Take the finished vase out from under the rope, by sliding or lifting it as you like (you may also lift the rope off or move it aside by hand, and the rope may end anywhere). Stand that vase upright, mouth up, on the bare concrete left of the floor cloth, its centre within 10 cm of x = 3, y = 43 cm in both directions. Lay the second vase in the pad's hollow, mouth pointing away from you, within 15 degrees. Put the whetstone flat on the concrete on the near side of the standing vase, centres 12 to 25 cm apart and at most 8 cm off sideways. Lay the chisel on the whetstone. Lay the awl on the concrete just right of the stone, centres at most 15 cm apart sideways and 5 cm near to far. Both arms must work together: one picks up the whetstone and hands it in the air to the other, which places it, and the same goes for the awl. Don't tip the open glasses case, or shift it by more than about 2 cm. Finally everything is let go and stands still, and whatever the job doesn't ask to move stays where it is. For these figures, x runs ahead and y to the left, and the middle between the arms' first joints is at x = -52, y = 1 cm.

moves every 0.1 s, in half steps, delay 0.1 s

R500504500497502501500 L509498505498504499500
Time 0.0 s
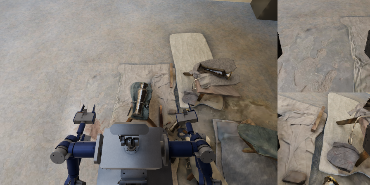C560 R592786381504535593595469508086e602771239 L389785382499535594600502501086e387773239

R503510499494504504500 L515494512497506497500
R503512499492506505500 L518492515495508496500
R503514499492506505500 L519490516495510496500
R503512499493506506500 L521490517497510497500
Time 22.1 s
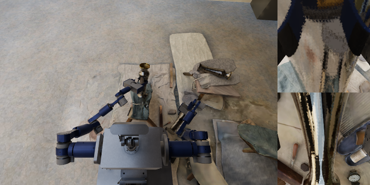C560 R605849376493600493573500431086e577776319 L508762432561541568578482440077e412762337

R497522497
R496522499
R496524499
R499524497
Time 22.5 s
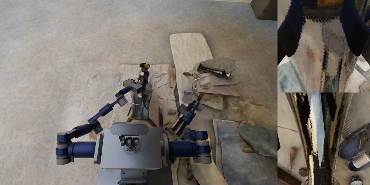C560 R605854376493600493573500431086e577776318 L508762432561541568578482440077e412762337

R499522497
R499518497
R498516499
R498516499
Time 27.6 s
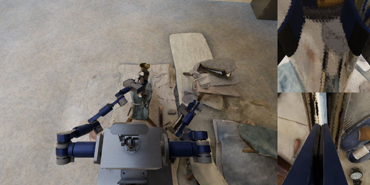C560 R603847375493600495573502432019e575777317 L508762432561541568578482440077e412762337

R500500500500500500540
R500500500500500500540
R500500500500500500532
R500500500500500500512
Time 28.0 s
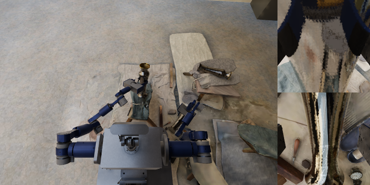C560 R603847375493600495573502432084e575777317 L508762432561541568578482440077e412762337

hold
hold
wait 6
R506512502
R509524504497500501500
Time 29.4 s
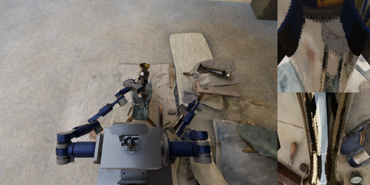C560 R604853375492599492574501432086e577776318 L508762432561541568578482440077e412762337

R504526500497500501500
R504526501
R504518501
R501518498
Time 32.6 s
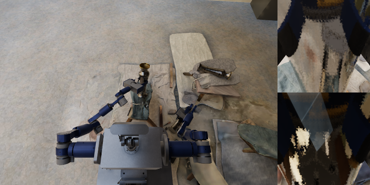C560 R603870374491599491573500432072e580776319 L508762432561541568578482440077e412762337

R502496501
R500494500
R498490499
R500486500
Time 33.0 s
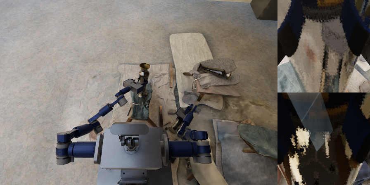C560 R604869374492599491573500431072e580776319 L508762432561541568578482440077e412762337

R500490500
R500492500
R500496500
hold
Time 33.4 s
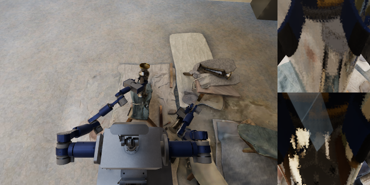C560 R604867374491599491573500431072e579776319 L508762432561541568578482440077e411762337

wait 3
R500492500 L489500500502502501490
R498484499 L478502500504502500490
R500482500 L474504501
R500480500 L473504498504502501490
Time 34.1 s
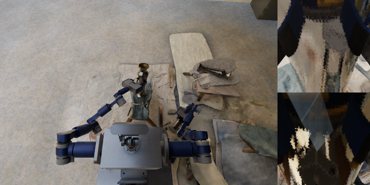C560 R604865374491599491573500431072e579776318 L504762432562540568578483439077e408763336

R498478499 L473502498
R498480499 L472504500504502500490
R500484500 L476504501
R499480502 L475504499503500499490
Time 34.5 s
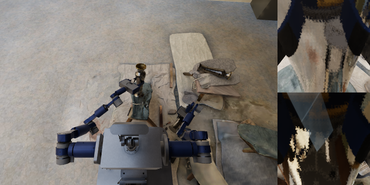C560 R604860374491599490573500431072e578776318 L499763432563538568577485437077e402765335

R497478503503498499490 L473502498504502500490
R495478502 L472504500
R496478500 L472504500504500501490
R496476500 L473502498504502500490
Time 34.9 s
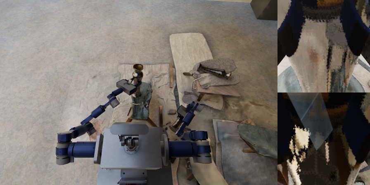C560 R603855374492599492573500432072e577776318 L493763431563536569576487436077e396766334

R495476502 L472502500504502500490
R497482503502498501490 L476504501
R495482502 L478504500502502501490
R492478503503498499490 L475502499504502500490
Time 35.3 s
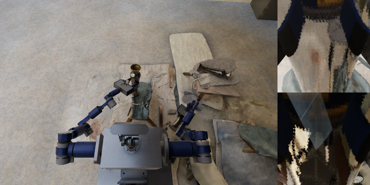C560 R602851374492599492574501433072e576776318 L488763431565534568575488435077e390767332

R492474503 L472502500e478508485
R492474503503498499490 L472504500504502500490
R492476503 L472504500
R492476503503498499490 L470504499504500501490
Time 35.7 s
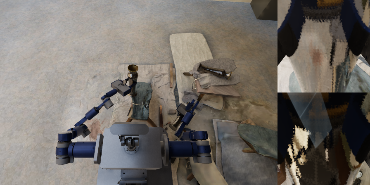C560 R601845375493600494575501434072e574776317 L482764431566531569574491434077e384767330

R495480502 L477502498
R492480503502498501490 L479502498503502499490
R492476503 L475502499504502500490
R492474505503498499490 L470504501
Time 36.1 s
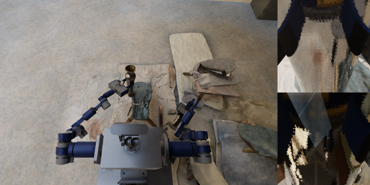C560 R599841376493600495576502435072e573776317 L477764431566529569574493433077e379767329

R492474505503496499490 L472504500504502500490
R490474505503496499490 L472502500
R492474503 L470502499504502501490
R494480504503500499490 L477502500
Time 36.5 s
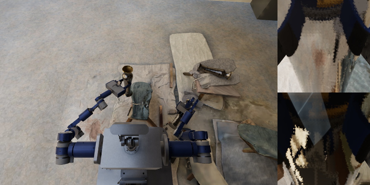C560 R597835377494600497577502436072e572776318 L471764431567528569573495431077e372766327

R494480504504498500490 L478504500503500499490
R490476503 L475504499503500499490
R490474503 L473504498504502500490
R492472505503498499490 L473504498
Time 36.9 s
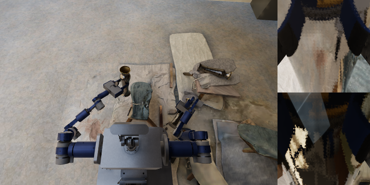C560 R596830377494600498578503437072e571776318 L466765431568525569572496431077e367765325

R492474505 L470504499502500501490
R492474503503498499490 L472504500504500501490
R494478504 L478502500
R492480503502498501490 L479506498
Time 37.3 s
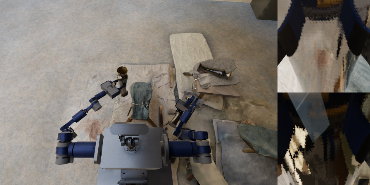C560 R594825378495600500579504438072e570775319 L460766430568524569572498430077e361763323

R492476505504496500490 L475508497503500499490
R492474505 L474510496
R492474505 L474510496503498499490
R492474505503498499490 L474510496e488504480
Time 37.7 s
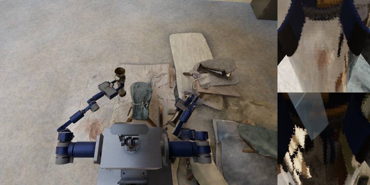C560 R592819379495600502580505440072e570774320 L455767430568523570572499431077e357763321

R492474505 L475510497502498501490
R493480502502498501490 L479508498
R490482503 L480510497500498500490
R487480506503496499490 L478512496501496498490
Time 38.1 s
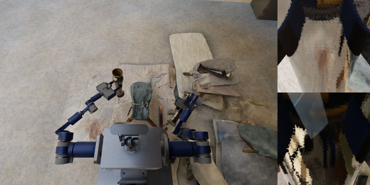C560 R590815380496600503581506441072e569773322 L450769429567522571573499432077e355763317

R486478508 L475516497
R487478506502498501490 L476516495502498501490
R487478506502496501490 L476514495502496501490
R487478506 L476514495
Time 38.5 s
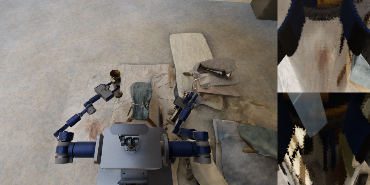C560 R587810381496600505582506443072e568772323 L445772428565521573575500433077e353764313

R490482505503498499490 L480512497500498500490
R485486505 L480512497500496500490
R480486507502496501490 L478514496
R477484508 L476516495501496498490
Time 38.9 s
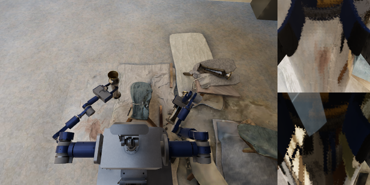C560 R584806382496600506583507445072e567771325 L441775427564521574576500435077e352765309

R478484507500496500490 L476514495
R480484507500496500490 L477516493500496500490
R480484507502496501490 L476514495
R483488506 L482512497501498498490
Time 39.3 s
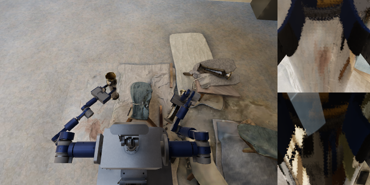C560 R580803383495600507585507448072e566769326 L436778426562520576578500437077e350766305

R483490506499496502490 L480512497501496498490
R477488508 L478514496
R477488510502496501490 L476516495500496500490
R476488508502494501490 L476514495
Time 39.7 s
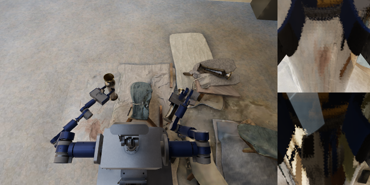C560 R575801385494600506586508450072e564768328 L431781425560519578579500439077e349766302

R476488508 L479516494500496500490
R476486508499496502490 L476514495
R481490505 L480512497500498500490
R480490507502496501490 L480512497501496498490
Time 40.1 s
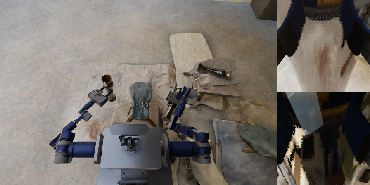C560 R570798386493600506588509453072e562766329 L427783424558519579581500441077e349767298

R477488508 L478514496
R477486508500496500490 L476516495500496500490
R476486508500494500490 L476514495
R476488508 L477514493500496500490
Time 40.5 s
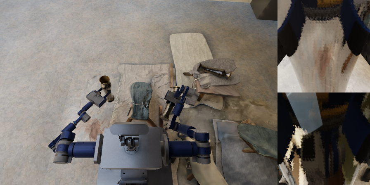C560 R566796388493600506589509456072e560764331 L422786423556518581582499443077e348767295

R476488508501496503490 L474514494
R480490507 L480514497501498498490
R480490507500496500490 L482512497503496499490
R477488508500494500490 L478514496
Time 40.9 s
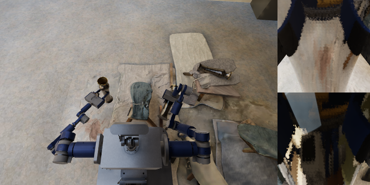C560 R561793389492599506591510459072e557762332 L418789423554517582584500445077e347767292

R476486508 L476514495500496500490
R476486508501496503490 L476514495
R476488508 L476516495501496498490
R477488508500496500490 L476514495
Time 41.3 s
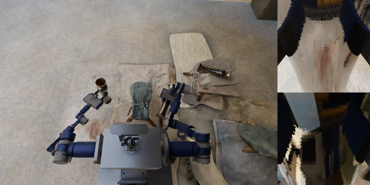C560 R556791391490599506592511462072e555760333 L412792422552517584585500448077e347767290

R480490507 L482512495
R480490507502496501490 L481512495500496500490
R477488508501494503490 L479514494e507508483
R476488508 L479516494500496500490
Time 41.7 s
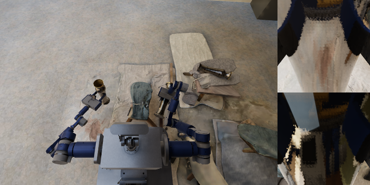C560 R551788392490599506593512465072e553757335 L408795420550516585586499449077e347767287

R476488508500496500490 L479516494502496501490
R475488510500494500490 L477516493501496498490
R475488510 L477516493500496500490
R481490505502498501490 L482512495
